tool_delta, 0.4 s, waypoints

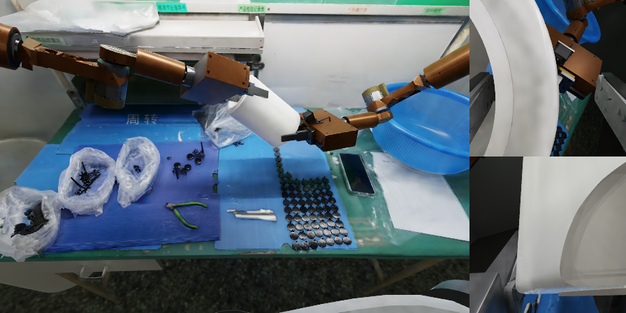R 134 389 425, -98 5 -21, -18 31 93, 22. L 52 285 441, 87 42 24, 48 -65 -59, 50. Base. Head -10 48. Camera 582, 1 74 67, 100 -2 0

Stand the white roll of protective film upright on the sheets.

R500500500500500500478 L501500500500500500496 B500500499 E500500
